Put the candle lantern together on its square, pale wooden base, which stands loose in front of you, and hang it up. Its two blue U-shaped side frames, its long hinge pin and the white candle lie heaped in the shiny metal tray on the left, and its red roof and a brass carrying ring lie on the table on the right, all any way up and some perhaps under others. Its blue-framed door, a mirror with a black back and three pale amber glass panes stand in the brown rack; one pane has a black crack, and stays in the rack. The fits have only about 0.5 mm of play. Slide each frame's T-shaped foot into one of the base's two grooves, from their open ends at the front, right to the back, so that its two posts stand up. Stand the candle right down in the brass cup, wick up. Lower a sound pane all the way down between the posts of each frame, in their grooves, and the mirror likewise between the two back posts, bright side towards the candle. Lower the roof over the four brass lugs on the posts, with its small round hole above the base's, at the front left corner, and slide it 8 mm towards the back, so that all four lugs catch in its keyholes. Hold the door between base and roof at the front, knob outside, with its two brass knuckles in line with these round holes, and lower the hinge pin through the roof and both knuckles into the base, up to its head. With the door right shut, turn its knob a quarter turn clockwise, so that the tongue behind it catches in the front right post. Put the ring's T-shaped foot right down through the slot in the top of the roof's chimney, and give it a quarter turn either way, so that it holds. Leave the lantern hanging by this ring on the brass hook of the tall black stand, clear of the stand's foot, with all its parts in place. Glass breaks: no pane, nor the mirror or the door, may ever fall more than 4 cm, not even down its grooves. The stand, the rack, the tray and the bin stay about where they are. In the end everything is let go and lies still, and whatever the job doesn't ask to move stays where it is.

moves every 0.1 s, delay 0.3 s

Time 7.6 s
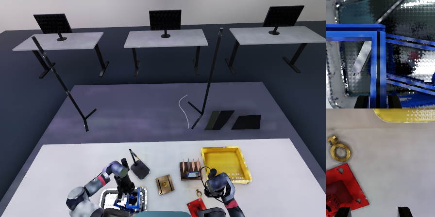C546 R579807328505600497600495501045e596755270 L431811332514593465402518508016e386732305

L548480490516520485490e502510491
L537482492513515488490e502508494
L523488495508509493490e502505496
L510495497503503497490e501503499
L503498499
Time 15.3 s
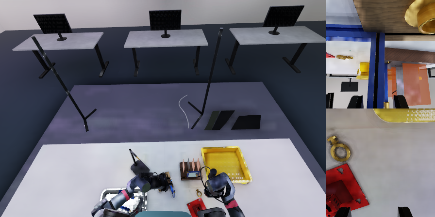C546 R579807328505600497600495501045e596755270 L508811353577561521473501596028e411762296

L485482498
L495495498
L501501497
L501500497
L501500498
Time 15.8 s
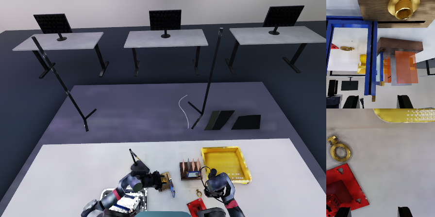C546 R579807328505600497600495501045e596755270 L497801352576561522472500596036e401756294

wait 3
L501499497498500500500e500499502
L504496492495502501500e499497507
L507492486491504502500e499493514
L508487481488505504500e498489520
L505485475485505506500e497485525
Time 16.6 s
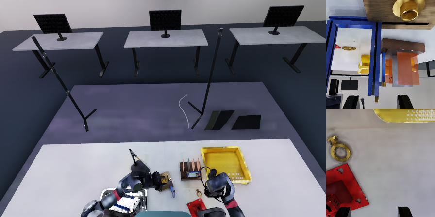C546 R579807328505600497600495501045e596755270 L498801350576562520473503596036e401756295

L501483470484505509500e497481527
L493485467483505514500e497478529
L485485466484504517500e498475530
L477486469485503520500e498472528
L470487471487501522500e499471526
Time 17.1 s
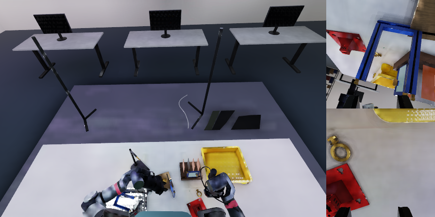C546 R579807328505600497600495501045e596755270 L499795336569573496477527593036e400749305

L465487476491500523500e499471523
L462488480493499523500e499472520
L463488486496498522500e500475517
L467489491498497519500e500478513
L475491494499498514500e500483509
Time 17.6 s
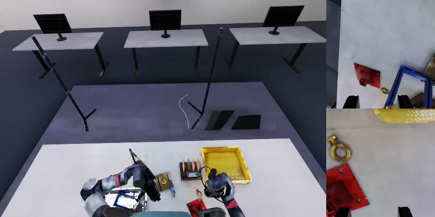C546 R579807328505600497600495501045e596755270 L484789320537589474464539585036e399737317

L485494497500499508500e500490505
L494497500501500503500e500496502
hold
hold
hold
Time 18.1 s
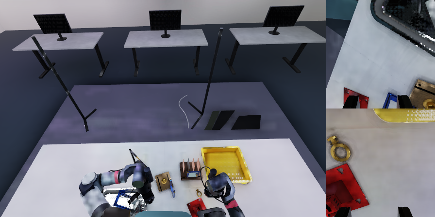C546 R579807328505600497600495501045e596755270 L471785316514595471452532582036e399728322

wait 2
L500501501500499501500e501500501
L500505503498498502500e504502503
L500511506496497504500e508504505
L500517508494495506500e512505507
L499521509493494508500e515506509
L496525511492494510500e517507509
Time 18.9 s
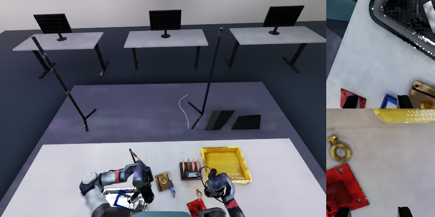C546 R579807328505600497600495501045e596755270 L471787317512595471449531580036e400728323

L494528511492493511500e520507510
L492530511492492513500e522506511
L489531511492492515500e524506511
L486530512494493516500e525505511
L483527512495493516500e524504509
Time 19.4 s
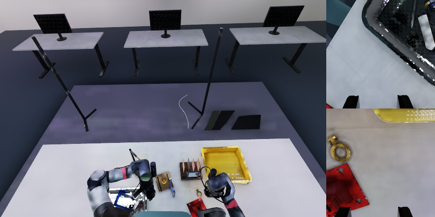C546 R579807328505600497600495501045e596755270 L468799323500592460435531570036e408731327

L482524513496494515500e524504508
L481521513497494515500e523503507
L482517512498494514500e522502507
L483513512500495513500e519501505
L485509511500497511500e516501504
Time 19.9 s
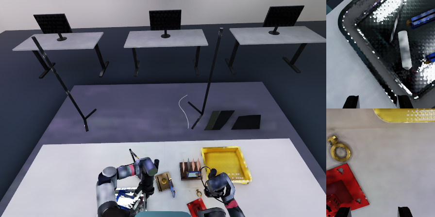C546 R579807328505600497600495501045e596755270 L460813329481585450420516558036e420734332

L489506508500498508500e512500503
L495504505501499504500e507500502
L499502502e503500501
hold
hold
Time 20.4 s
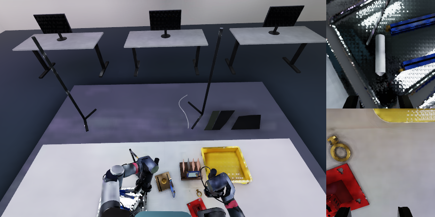C546 R579807328505600497600495501045e596755270 L452818335469580448415501552036e428734334

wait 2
L499505497499499501500
L497510494497499502500
L496513492497500502500
L496514491497500501500
L496514492497500501500
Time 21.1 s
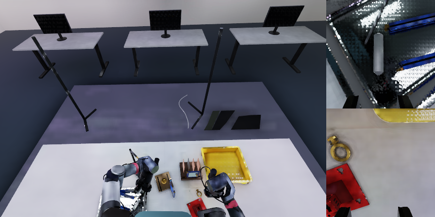C546 R579807328505600497600495501045e596755270 L451820335468580448414500552036e429735334

L496513492497500502500e511504500
L497512491e507502500
L495510493
L495511492
L494512489
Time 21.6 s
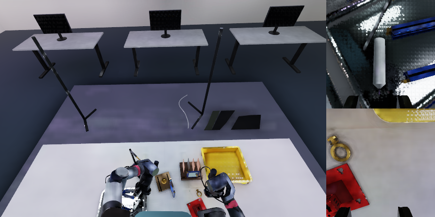C546 R579807328505600497600495501045e596755270 L449826331467576444414500551036e432738333

L494512490
L495510491
L496506494
L497504496
L497504496
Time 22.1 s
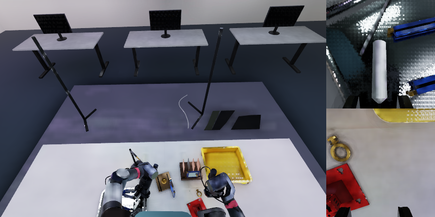C546 R579807328505600497600495501045e596755270 L447831327466576445414500552036e432740331

L497504496
L498502497499500500465
L499501498499500500465
L499501499500500500478
L500501498500500500484
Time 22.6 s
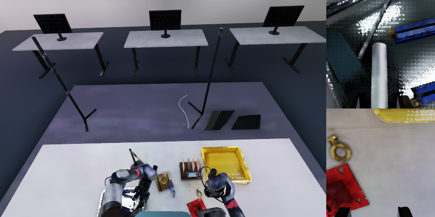C546 R579807328505600497600495501045e596755270 L446833326466576444414500552029e431742330

L499501498500500500484
L499501499500499500484
L499490500
L499479500
L500468502
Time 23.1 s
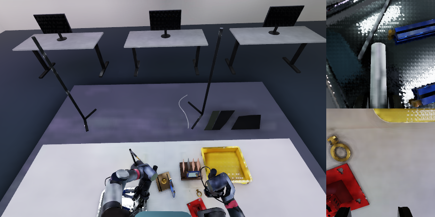C546 R579807328505600497600495501045e596755270 L446833326466576444414500552017e431741331

L500463503
L500455503
L500449503e483462511
L500467503e492473508
L499489504
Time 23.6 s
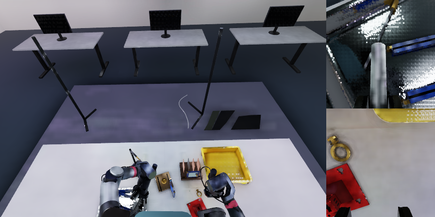C546 R579807328505600497600495501045e596755270 L446820325466575444414500551017e424734333

hold
hold
hold
L502501501501502499490e499500500
L505505500504504496490e494503497
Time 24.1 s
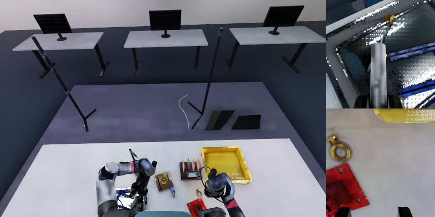C546 R579807328505600497600495501045e596755270 L446810325467576444414500551017e420726335

L512509499508505491490e487506493
L518510500512506487490e481509489
L524508504515507483490e477510486
L530503508518507480490e475510483
L534495512521505479490e474509481
L536486516523504479490e475507481
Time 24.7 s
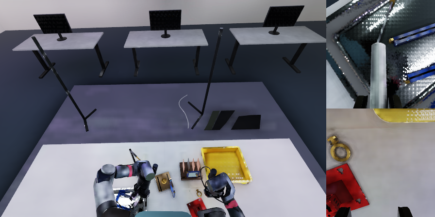C546 R579807328505600497600495501045e596755270 L452813326474587459419504559017e415728332

L534478517522503480490e477505481
L529474516519502482490e480503483
L521477513515501486490e484502486
L512485507509500492490e490501491
L504493502503500497490e496500496
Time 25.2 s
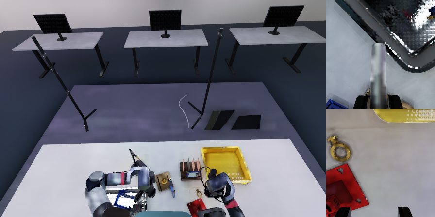C546 R579807328505600497600495501045e596755270 L469808334507600496427508568017e403732324

L500498501
hold
hold
hold
L503501502501500498490e499502498
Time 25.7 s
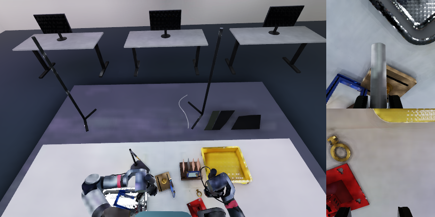C546 R579807328505600497600495501045e596755270 L474802337517598507429508570017e400732321

L511504508504500494490e500507495
L520508517507499490490e500514491
L527510523510498486490e502521487
L530510527513498484490e501526481
L528510529516499483490e502528477
L524509528517499484490e502528473
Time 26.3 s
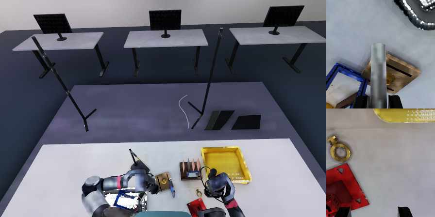C546 R579807328505600497600495501045e596755270 L480804342528595515429510570017e399736318

L518508524517500486490e502527471
L513506519517500488490e503525470
L507506513516500491490e502521471
L504505507513501494490e502517474
L501504503509501496490e502512480
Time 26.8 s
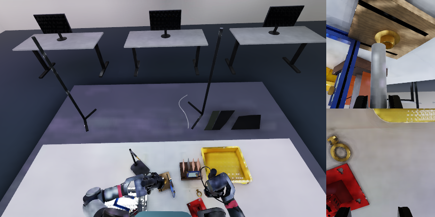C546 R579807328505600497600495501045e596755270 L493807357553574542432508573017e400749306

L500503502506501498490e501507487
L500502500e501503495
hold
hold
hold
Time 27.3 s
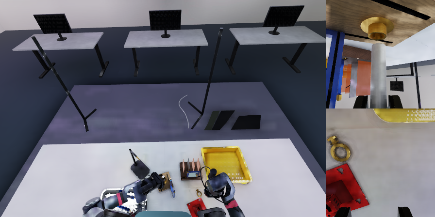C546 R579807328505600497600495501045e596755270 L494809361559561553434500575017e400755296

hold
L501502499
L501505498
L500507498499500499490
L500504499
L499504499
L500505499
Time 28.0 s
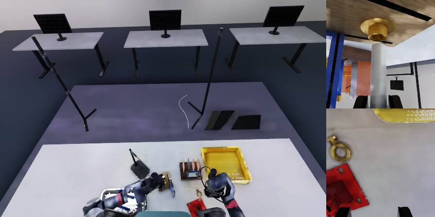C546 R579807328505600497600495501045e596755270 L494810361560560553434500575017e401756296

L500505499
L500504499
L500504499
L500505499
L499506499
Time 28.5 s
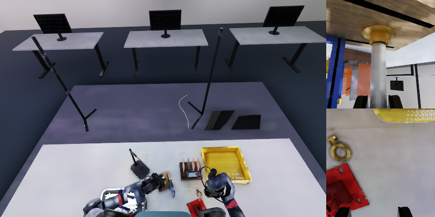C546 R579807328505600497600495501045e596755270 L494811360560560553434501575017e401756295

L498506499
L498507498
L497508498
L497509498
L496510498
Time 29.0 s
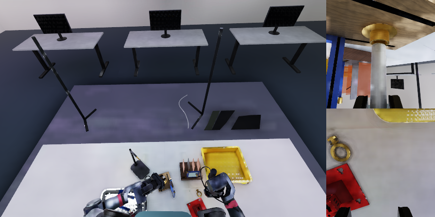C546 R579807328505600497600495501045e596755270 L495811361561558553434501575017e402757295

L496510497
L500500500500500500490
hold
hold
hold
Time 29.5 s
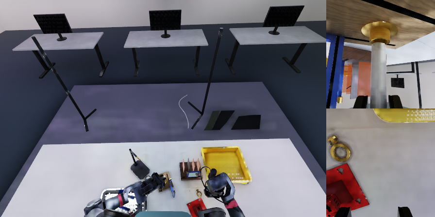C546 R579807328505600497600495501045e596755270 L496811361562558554434501575017e402757295

L498500499
L497499498499499502490
L495498498
L495497498499500501490
L496498499
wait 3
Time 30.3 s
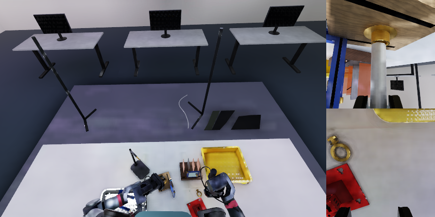C546 R579807328505600497600495501045e596755270 L494811360560560553434501575017e401756295

hold
L500501501
L500503501500500501490
L500504501
L501503500
L500504500
L500504499
L500505499
